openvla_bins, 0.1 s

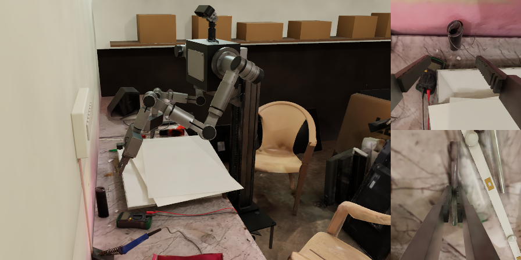R -283 69 2231, -15 90 41, 45 -31 84, 7. L -306 160 1405, -41 89 21, -23 -33 91, 62. Base. Camera 843, 0 -94 -34

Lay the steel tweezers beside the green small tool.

128 128 128 128 128 128 59 128 128 128 128 128 128 173 128 128 128
